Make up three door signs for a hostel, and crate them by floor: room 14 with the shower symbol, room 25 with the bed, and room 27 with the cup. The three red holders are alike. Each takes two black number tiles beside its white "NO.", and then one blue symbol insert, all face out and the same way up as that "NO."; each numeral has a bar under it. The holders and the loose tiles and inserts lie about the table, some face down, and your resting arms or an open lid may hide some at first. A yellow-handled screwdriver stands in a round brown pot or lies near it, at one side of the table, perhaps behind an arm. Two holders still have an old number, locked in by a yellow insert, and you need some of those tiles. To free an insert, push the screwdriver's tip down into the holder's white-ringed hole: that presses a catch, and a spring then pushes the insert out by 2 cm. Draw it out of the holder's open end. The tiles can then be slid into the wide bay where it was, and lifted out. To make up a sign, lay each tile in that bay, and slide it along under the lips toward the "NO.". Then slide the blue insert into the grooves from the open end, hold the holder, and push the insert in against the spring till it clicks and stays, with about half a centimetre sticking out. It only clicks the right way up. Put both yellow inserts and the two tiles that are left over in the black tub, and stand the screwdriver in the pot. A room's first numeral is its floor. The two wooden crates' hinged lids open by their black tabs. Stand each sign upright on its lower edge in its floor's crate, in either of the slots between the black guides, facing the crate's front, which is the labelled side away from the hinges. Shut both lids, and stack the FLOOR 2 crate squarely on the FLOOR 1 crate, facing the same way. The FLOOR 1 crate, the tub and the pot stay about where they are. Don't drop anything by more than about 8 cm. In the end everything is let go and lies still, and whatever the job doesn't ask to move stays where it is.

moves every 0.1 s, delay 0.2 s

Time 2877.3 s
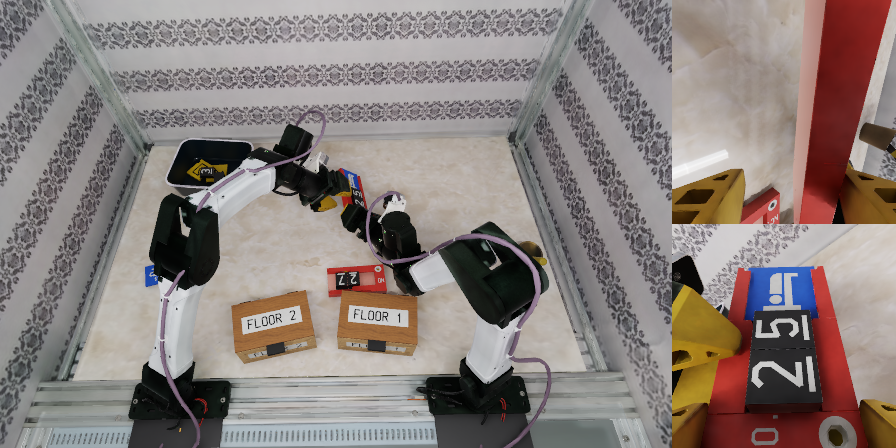C556 R508696388453526584571568518070 L500694395571569513569428507044

L502495505503499500500
hold
hold
hold
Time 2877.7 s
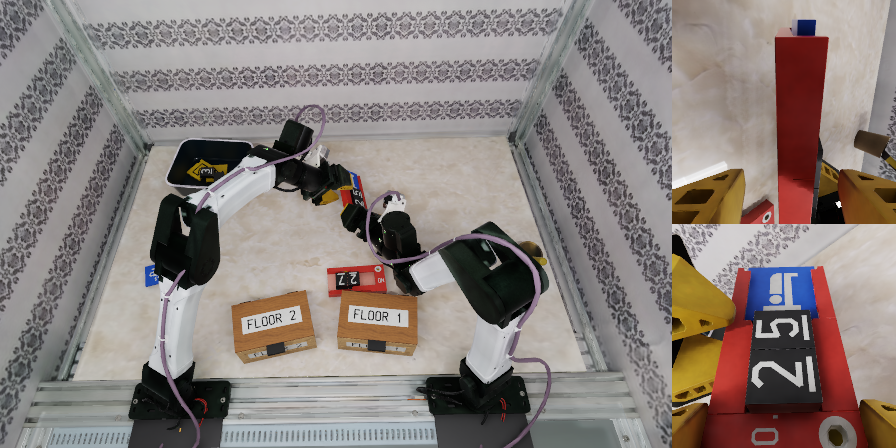C556 R508696388453526584571568518070 L501691398571568517569427504044

hold
hold
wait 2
L499500499500500500464
L499500499500500500464
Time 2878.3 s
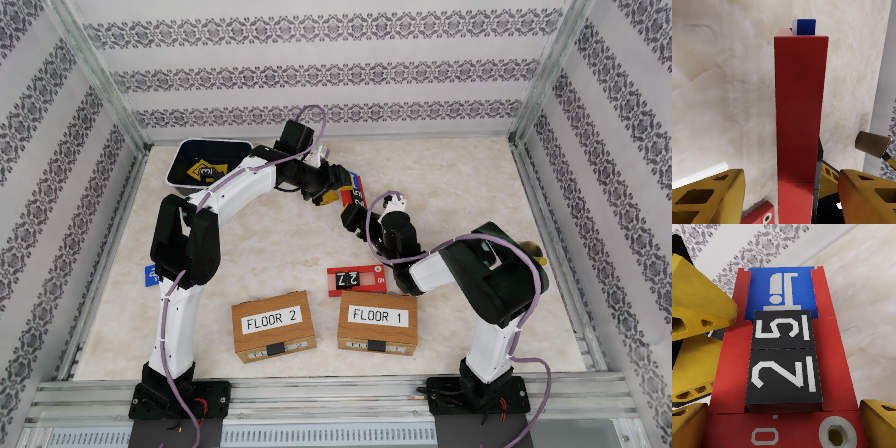C556 R508696388453526584571568518070 L501691398571568517569428504044

L499500499500500500482
L499501500500500500493
L499501500500500500493
L499501499500500500493
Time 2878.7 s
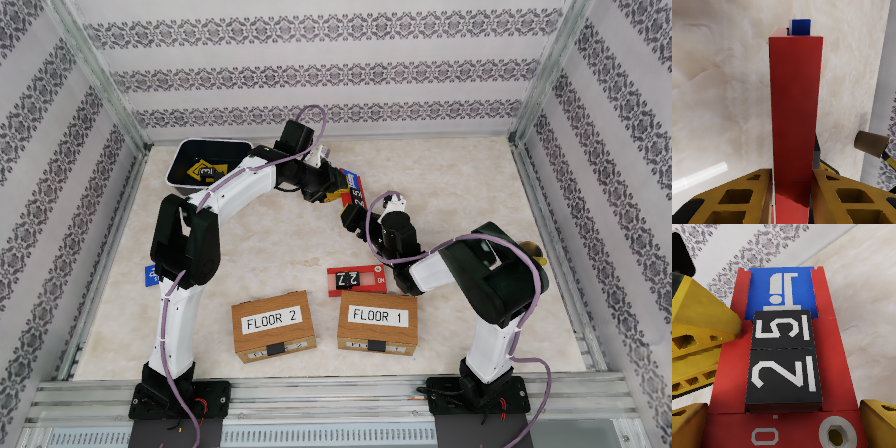C556 R508696388453526584571568518070 L501691398571568517569427504016

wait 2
R501500500500500501522
R501500500500500501522
R500501499500500500515
R501506497 L501495501
R501508497497500499500 L502493501
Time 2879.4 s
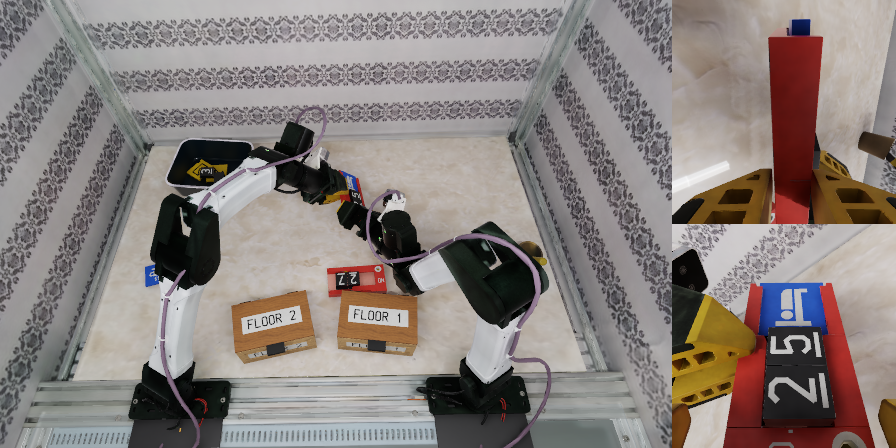C556 R507694389453523585570569520091 L500693397570569517570428505016

R502508497497500499500 L502493501
R507508488497500498500 L492488497500502499490
R512507478496499496500 L483483494499503499490
R517506468497498493500 L471477491499503499490
R519507464498497489500 L461470487501504498490
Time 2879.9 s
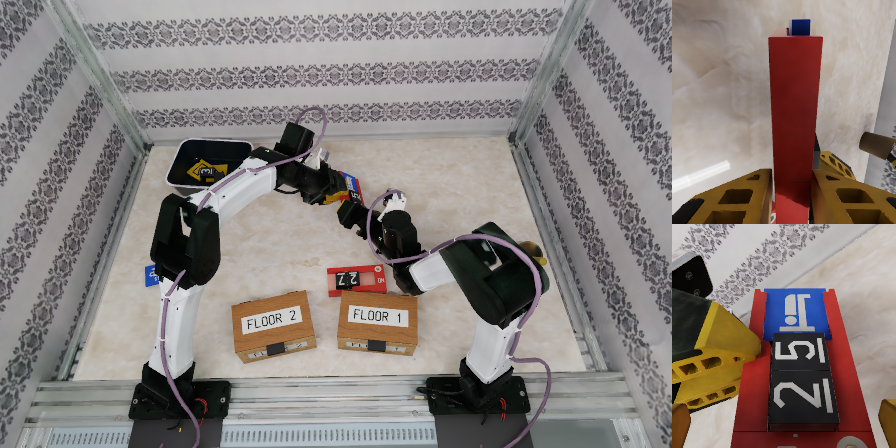C556 R508694388453523585570569520091 L500693397570570517570429505016

R518511463498496486500 L455463486502505497490
R514516465498495482480 L454466485503505497490
R510518468499494480480 L456474485504506497490
R506519469500494478489 L455486482502507497490
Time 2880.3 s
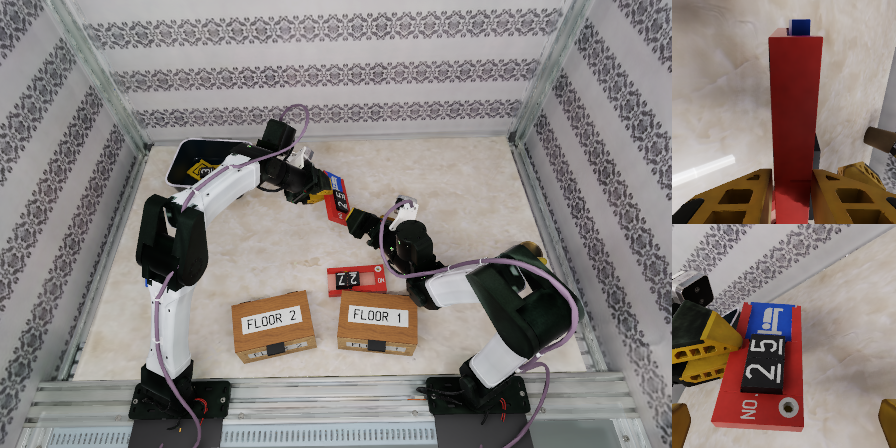C556 R514688378453522585573563525082 L487688397569570517570429505016

R504523476498495481500 L468491483500507498490
R502521476498495481500 L468492483500506498490
R501519477499495480500 L467491481500506497490
R500516473500494478500 L460490478500506497490
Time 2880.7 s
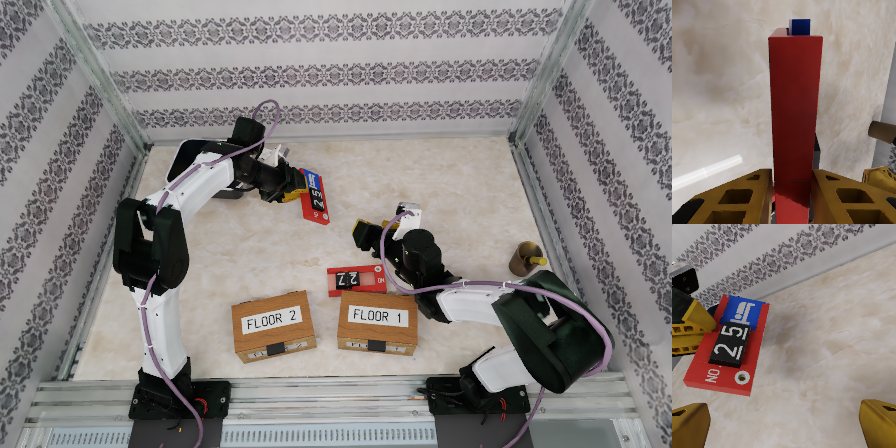C556 R515686372452523584579552532071 L475688396569570517571429504016

R501517478499496481500 L467488481500505497490
R501518479499496480500 L466487482500505497490
R500520478499496479500 L466489480500506496490
R498516475501495478500 L461490477499506496490
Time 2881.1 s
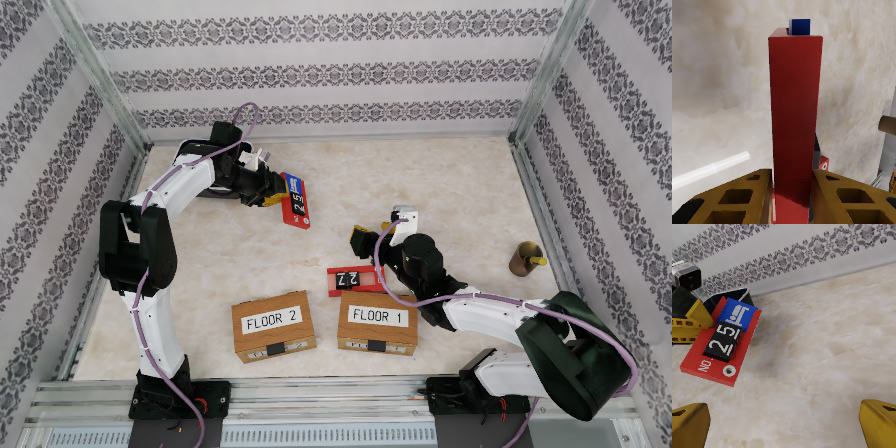C556 R513682367450523584583540539071 L463689394568571517571430504016

R499516480500496482500 L469490478498505496490
R500516481501496481500 L468490478498505496490
R499517481501496480500 L469489476499506496490
R496513478503495479500 L464490474498506495490
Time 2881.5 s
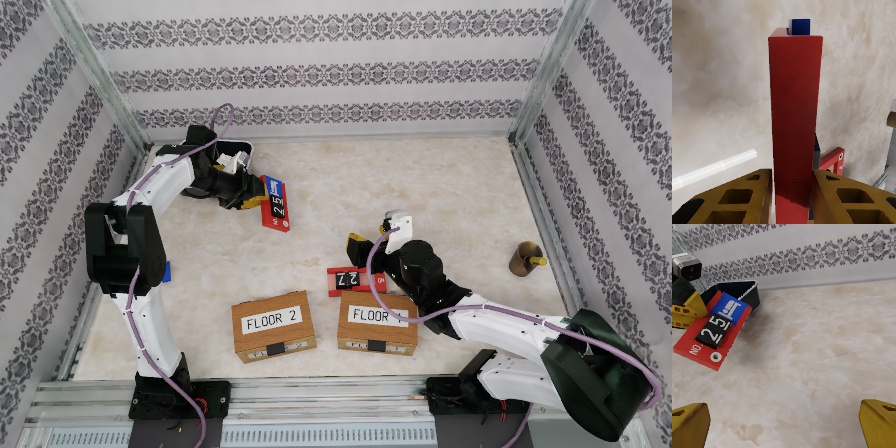C556 R511679361449523583585527545071 L450690392568571517572431504016

R498513482502496483500 L473489476498505495490
R499512483502497482500 L471490476497504495490
R498511482503497481500 L472490476497505494490
R495508478505495480500 L466490475497504494490
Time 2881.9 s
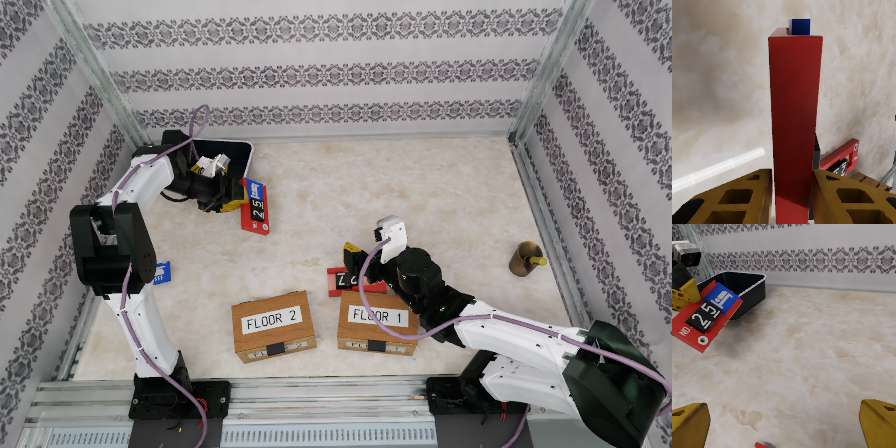C556 R509677356448523582585513550071 L438691391568572517572431502016

R497508485504497484500 L475489479497504494490
R497507486505497484500 L473490484497502494490
R496506484506497483500 L473491488497502494490
R492503478507495481500 L468493490497501493490
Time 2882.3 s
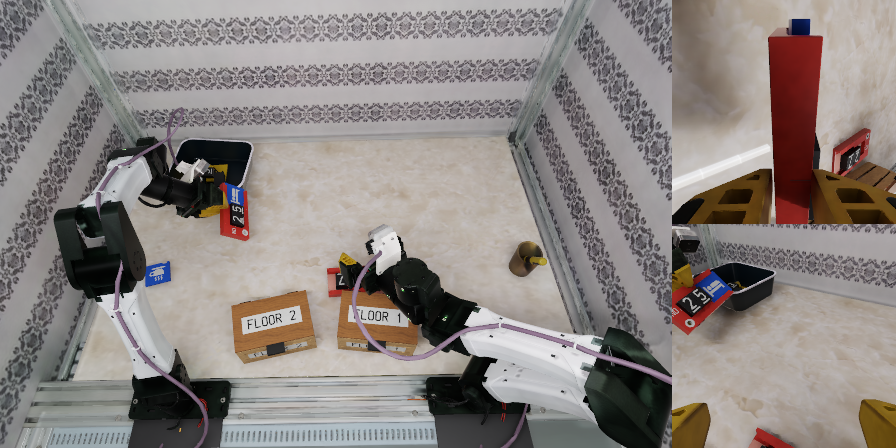C556 R507676351447524581584500555071 L426691387567572517573431502016

R490501473510495479500 L467497492495499493490
R489500471512495477500 L471499491495498493490
R488501469514494476500 L487496490495500493490
R489501470515495476500 L500494489495502492490
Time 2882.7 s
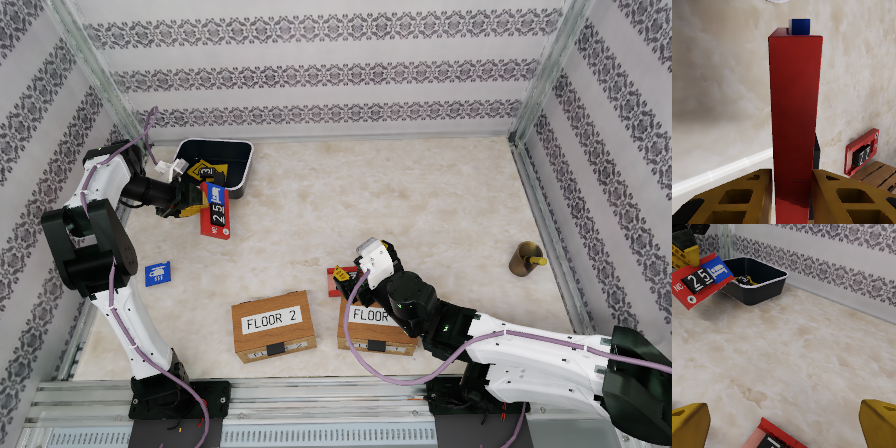C556 R502674341443523579577483561071 L414691388566572520573432503016

R489503470516495476500 L506493489495502492490
R488504469517495476500 L507494490495502492490
R487508469518495476500 L508494490494501492490
R486512469518495475500 L507494490494501492490
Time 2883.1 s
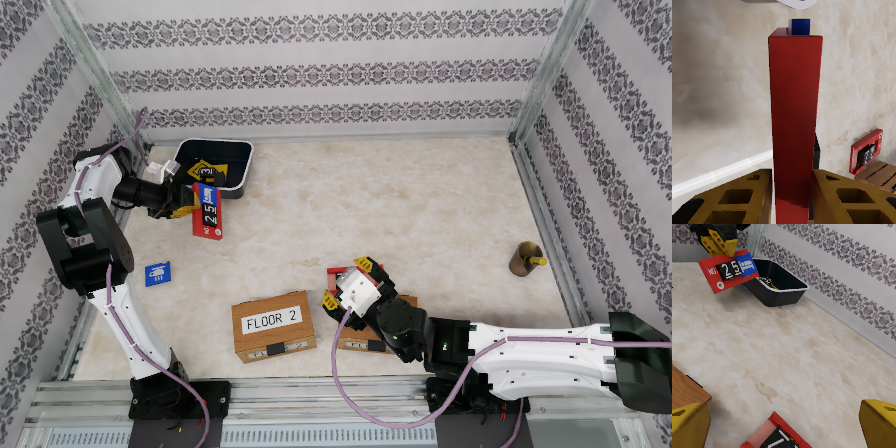C556 R497672329438520576566460564071 L412691388566572520573432502016

R485514470519495477500 L507495491495500493490
R484512470519495479500 L505495491495500494490
R484513471520495481500 L504496492496500496490
R484515471520495482500 L502498494497500498490
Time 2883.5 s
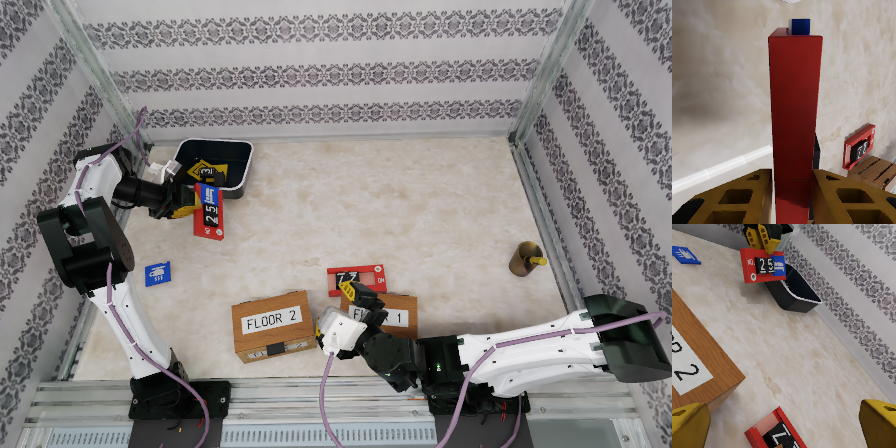C556 R492675318435521573548437561071 L414690387570569518570429502016

R485518472520494483500 L501500497
R486521472520494483500
R487524472520494482500
R487528471521493481500
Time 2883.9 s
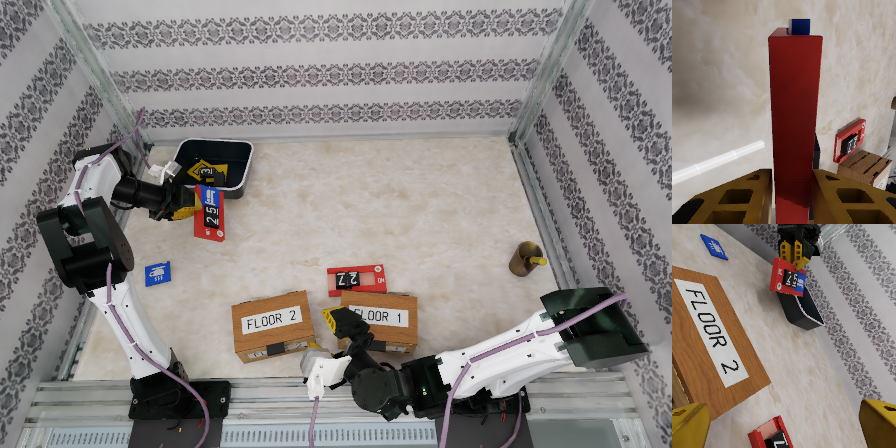C556 R486679309432518571533421552071 L414690385571568517568427504016

R484530474522492481500
R481529477521491483500
R485521485516493488500
R485516495513495490500
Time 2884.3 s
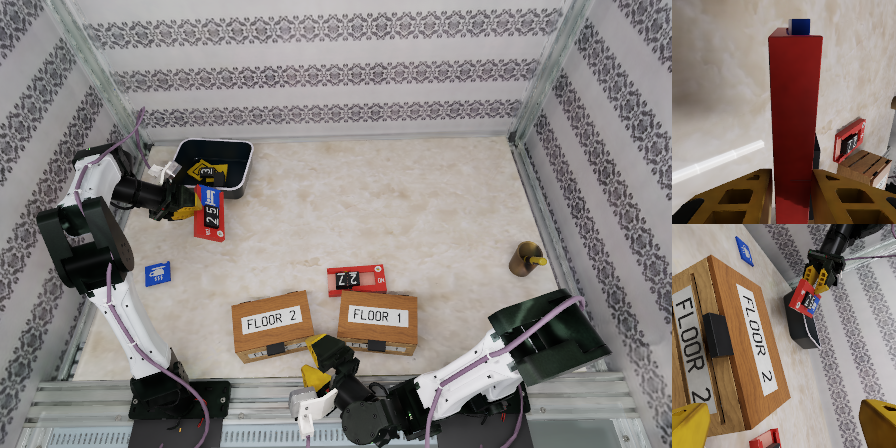C556 R480688298428517567511407535071 L414690385571568516568427504016

R484512503511496491500
R483516506510496490500
R483517507509495490500
R486516505506495492500
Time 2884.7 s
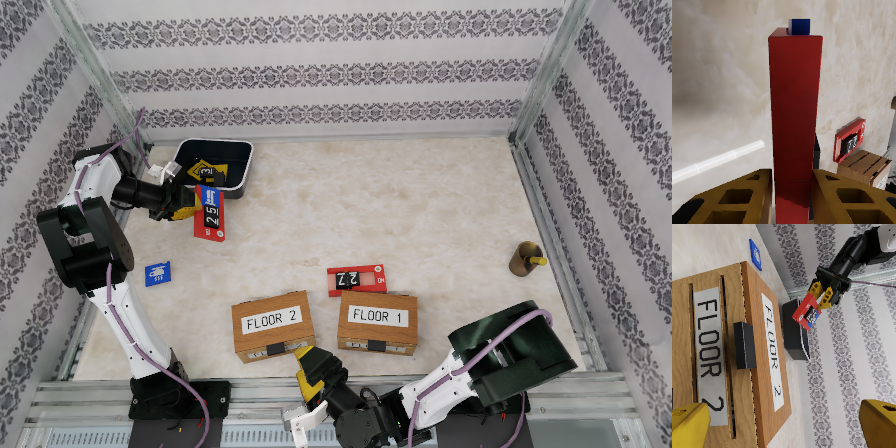C556 R477691299427515567503403524071 L414690385571568516568427504016

R487514503503496494500
R489513503501497495500
R490514503500497496500
R491516504500498495500
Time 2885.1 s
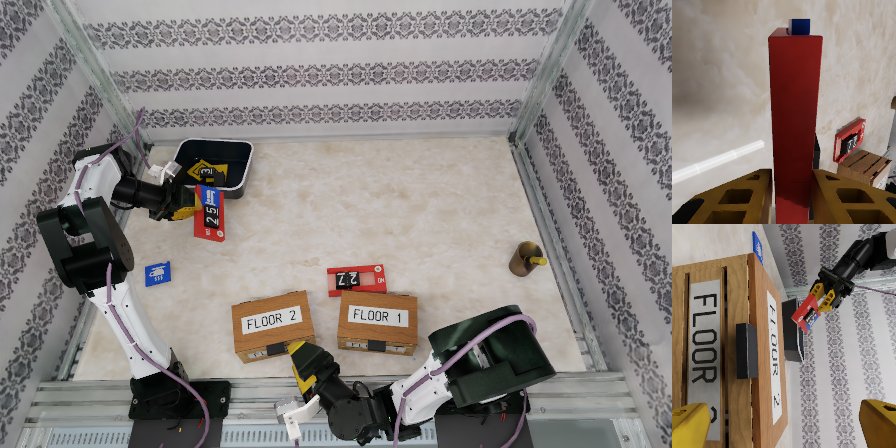C556 R474692301428515567499402520071 L414690385571568516568427504016

R491518504500498495500
R492516502500497495500
R494515500500497495500
R495514498500497495500
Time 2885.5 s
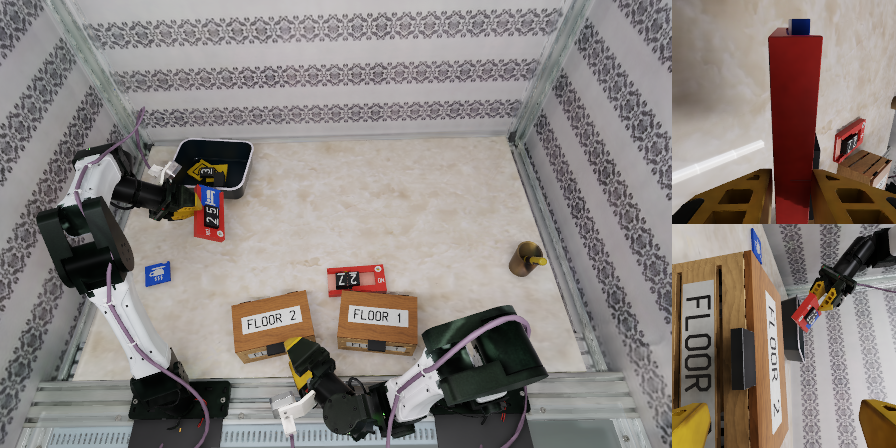C556 R472693304428515568499402520071 L414690385571568516568427504016

R496514497500497495500
R496514497500497495500
R496514497500497495500
R497513498500497496500
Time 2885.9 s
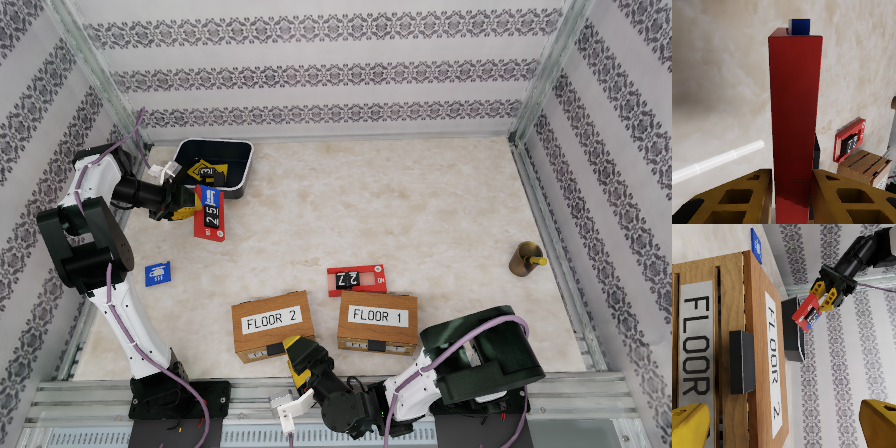C556 R472693304428515568499402521071 L414690385571568516568427504016

R498509499500498497500
R499505500
hold
hold
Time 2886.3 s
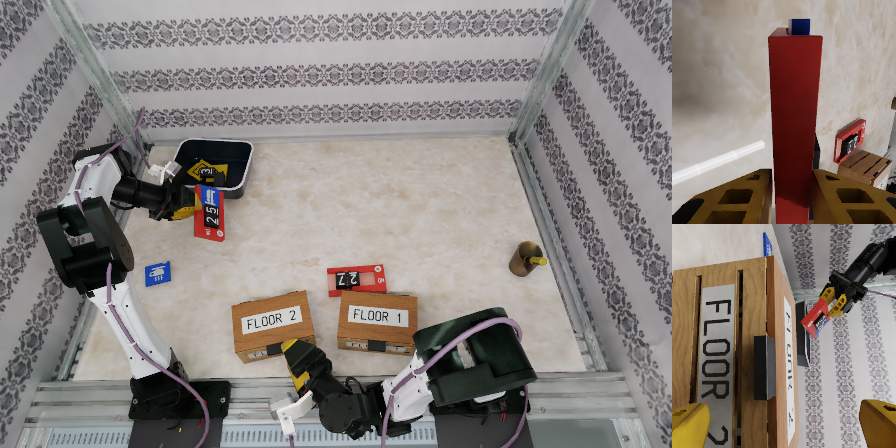C556 R471696303427517566495402521071 L414690385571568517568427504016

hold
R496501503
R491500505501499500500
R491500504
